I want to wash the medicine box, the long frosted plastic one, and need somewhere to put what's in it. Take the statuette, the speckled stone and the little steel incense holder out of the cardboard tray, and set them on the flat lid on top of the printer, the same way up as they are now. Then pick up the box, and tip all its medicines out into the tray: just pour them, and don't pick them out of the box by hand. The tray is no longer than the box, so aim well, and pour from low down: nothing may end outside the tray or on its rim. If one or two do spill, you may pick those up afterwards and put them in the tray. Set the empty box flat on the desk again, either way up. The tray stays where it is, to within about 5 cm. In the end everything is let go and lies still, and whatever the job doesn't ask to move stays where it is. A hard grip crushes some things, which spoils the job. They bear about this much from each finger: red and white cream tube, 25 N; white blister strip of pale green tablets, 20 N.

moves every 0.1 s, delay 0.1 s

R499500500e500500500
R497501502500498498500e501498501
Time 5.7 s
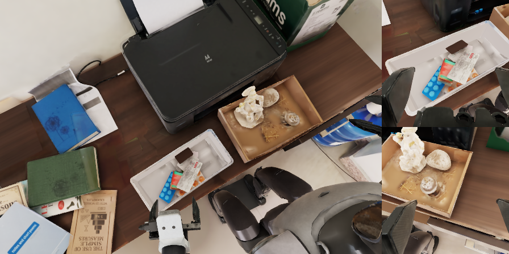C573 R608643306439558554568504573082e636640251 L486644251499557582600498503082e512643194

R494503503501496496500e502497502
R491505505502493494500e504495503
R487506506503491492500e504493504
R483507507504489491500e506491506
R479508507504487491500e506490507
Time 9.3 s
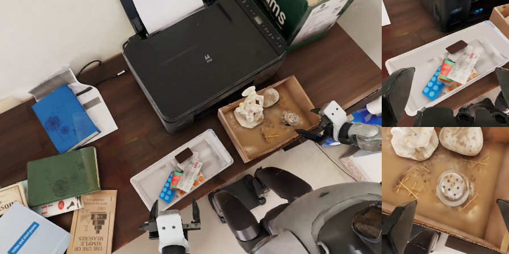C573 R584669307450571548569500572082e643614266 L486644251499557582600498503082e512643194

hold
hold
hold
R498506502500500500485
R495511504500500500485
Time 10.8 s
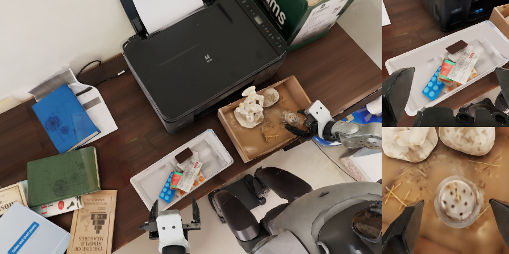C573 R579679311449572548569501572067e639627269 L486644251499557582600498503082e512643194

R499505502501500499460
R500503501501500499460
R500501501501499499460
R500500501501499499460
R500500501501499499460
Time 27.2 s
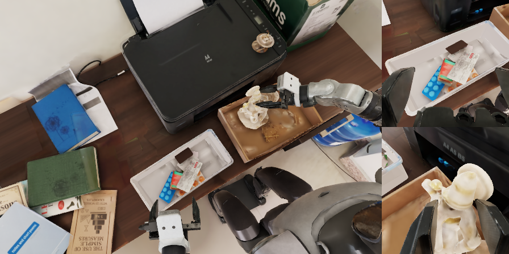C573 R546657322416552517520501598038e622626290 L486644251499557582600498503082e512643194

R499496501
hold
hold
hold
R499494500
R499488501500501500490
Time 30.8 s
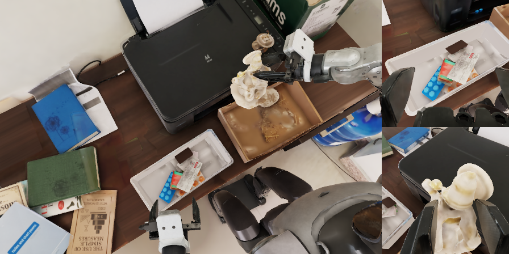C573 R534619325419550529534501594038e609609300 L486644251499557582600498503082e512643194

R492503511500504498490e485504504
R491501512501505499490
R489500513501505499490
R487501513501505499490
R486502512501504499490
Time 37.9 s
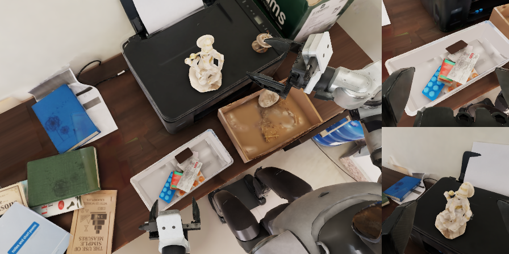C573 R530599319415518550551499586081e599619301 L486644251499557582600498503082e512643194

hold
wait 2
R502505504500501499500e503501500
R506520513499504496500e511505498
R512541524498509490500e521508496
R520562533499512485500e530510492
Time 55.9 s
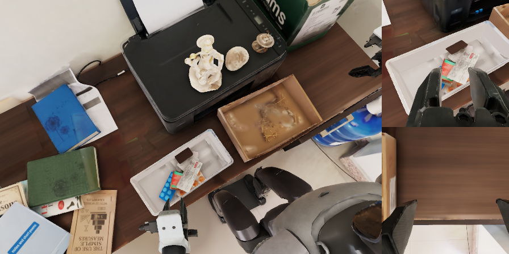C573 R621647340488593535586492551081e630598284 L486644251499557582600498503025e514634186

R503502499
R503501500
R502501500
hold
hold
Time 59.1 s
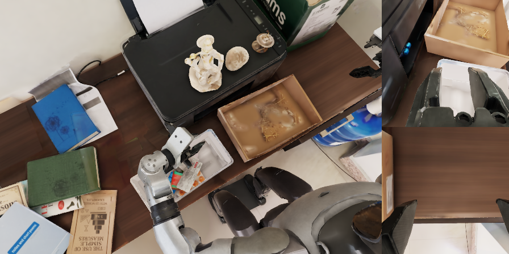C573 R622648340489593535586491551081e630598284 L503658292571551548560491420025e491629227

L483506498496506514500e496484512
L481504497497505513500e497485510
L481502497497504512500e498486508
L482500497498504511500e498488508
L483498497498503510500e499489506
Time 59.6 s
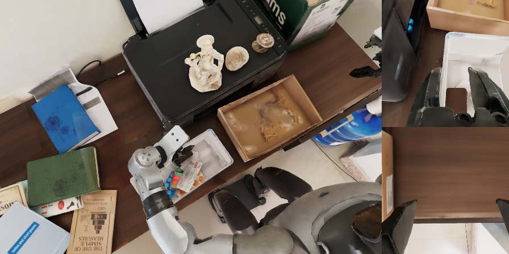C573 R622648340489593535586491551081e630598284 L496661290565565540555496417025e489624231

L486497498499503509500e499491505
L489495500500502507500e499492504
L493495501501501504500e500494503
L495494503e500496503
L498492505
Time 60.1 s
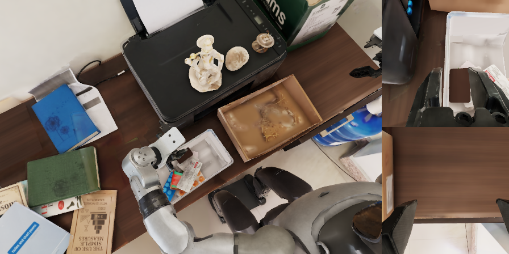C573 R622648340489593535586491551081e630598284 L492662288559573535553497415025e489621233

L499491506503501501500
L501491506503501501500
L501491506503501501500
L500494505
L500496503
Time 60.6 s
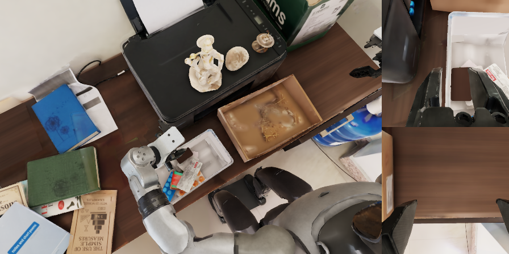C573 R622648340489593535586491551081e630598284 L491661288559573536553499415025e489620233

L500498502
hold
hold
L501505501
L501511502
L501516501
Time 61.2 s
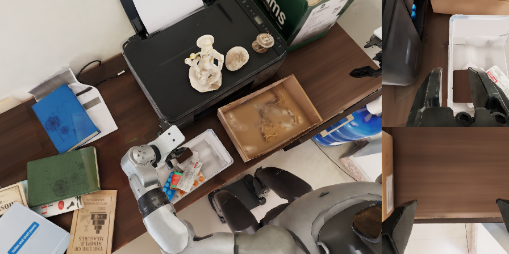C573 R622648340489593535586491551081e630598284 L492661289559572536552500415025e489621234

L499519500
L499521499
L499521499
L499521498
L498517498
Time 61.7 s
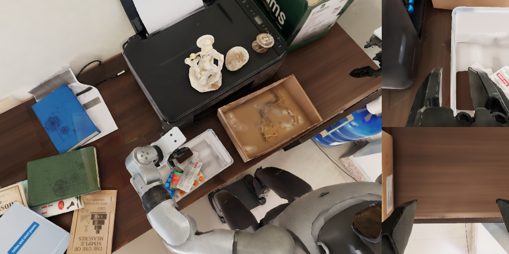C573 R622648340489593535586491551081e630598284 L492668290560571537552500415025e491625236

L498517497
L499518497
L499520496
L499516496
L498512496
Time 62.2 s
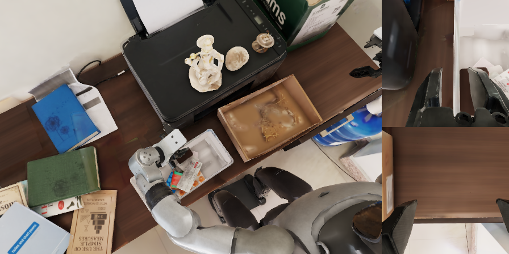C573 R622648340489593535586491551081e630598284 L492674291560571537553500415025e492628239

L499510496
L500509496498501500475
L500506496498501500475
L499505496498500500489
L499504497499500501495
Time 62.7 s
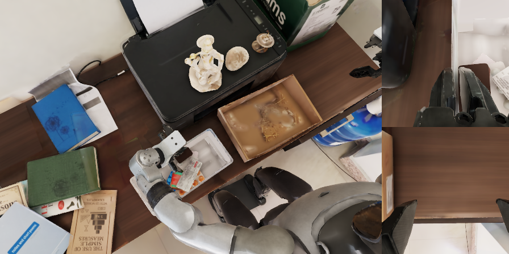C573 R622648340489593535586491551081e630598284 L492676290560571537552499415006e493630240

L500504497499500501495
L500504498499500501494
L500498496
L500492495
L502486496
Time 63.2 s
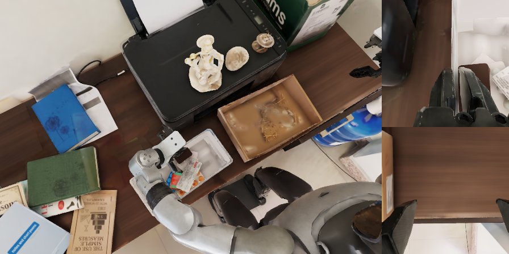C573 R622648340489593535586491551081e630598284 L492676290559572537553500415006e492629239

L504488498
L506487497
L506486495e494484488
L507483493e494481485
L510484492
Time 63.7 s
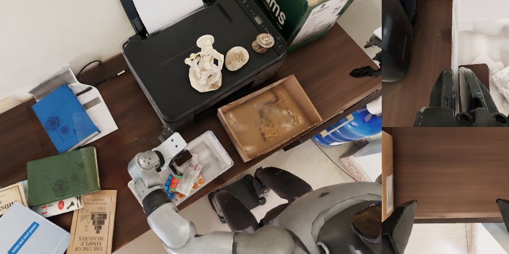C573 R622648340489593535586491551081e630598284 L492670287557573537554500416006e490624233

L511486493
L507489497
L504493500
L502495501
L501496501
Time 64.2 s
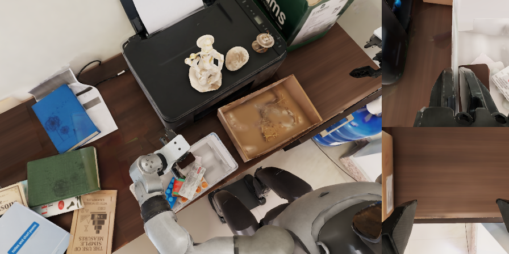C573 R622648340489593535586491551081e630598284 L494668285559573536553499415006e489621229

L501496501
L500496501
L500496501
L500497500
L500498500
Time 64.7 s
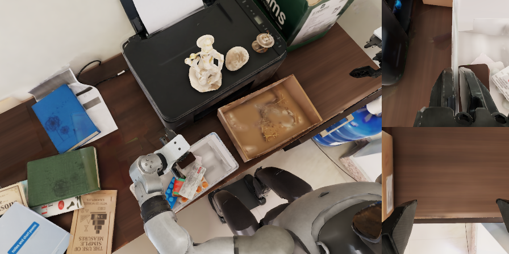C573 R622648340489593535586491551081e630598284 L494667285559572536553499415006e489620229

hold
hold
hold
L503495502
L506491504500501500495
L509487507
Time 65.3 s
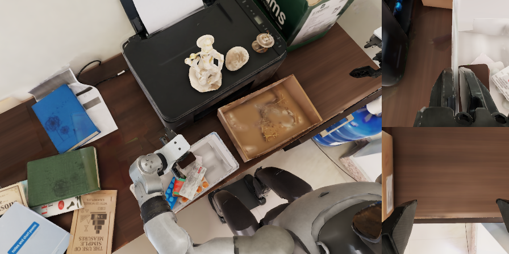C573 R622648340489593535586491551081e630598284 L495666285559572536553499415006e488619229

L509486508
L509487507500501501495
L509487507
L507491505
L508492506
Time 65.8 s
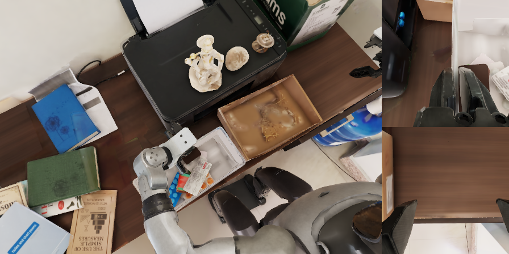C573 R622648340489593535586491551081e630598284 L499661288559572535552499414006e488617229

L510492508
L512490510502501500495
L512491509
L511492508
L513494509
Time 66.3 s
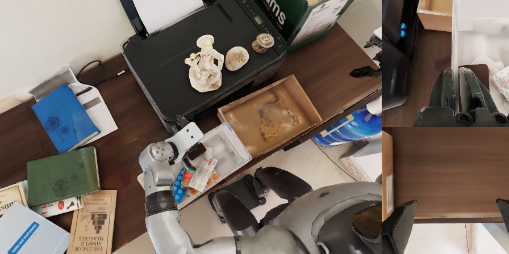C573 R622648340489593535586491551081e630598284 L503658290559572535551500414006e488615230

L515496511
L516497511502501501495
L517497511
L516496511
L517496511
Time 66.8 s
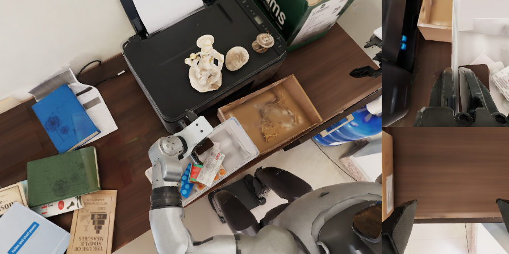C573 R622648340489593535586491551081e630598284 L509656294559573536551501414006e488615232

L516497511502501501495
L515498510
L515498510
L516497510
L517497510
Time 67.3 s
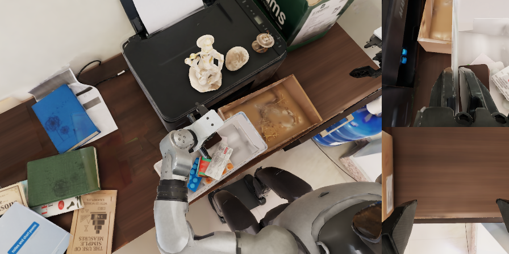C573 R622648340489593535586491551081e630598284 L515656298558573537551503414006e489616235

L517497510502500501495
L516497511
L517497511
L517497511
L512497508502501501495
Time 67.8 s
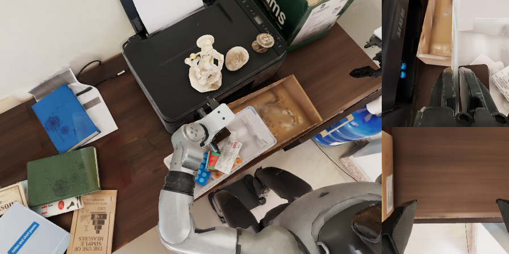C573 R622648340489593535586491551081e630598284 L521655302558573538552504414006e490616239

L512497508
L514496509503501501495
L517496511503502501495
L517496511503501502495
L517495512503501502495
